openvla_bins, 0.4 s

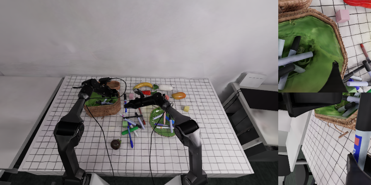R -82 92 860, -90 25 36, 42 27 87, 15. L -175 19 890, 40 28 87, 91 -4 -41, 53. Camera 894, 3 -63 -78

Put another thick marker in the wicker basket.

128 128 128 128 128 128 0 156 131 117 110 138 95 137
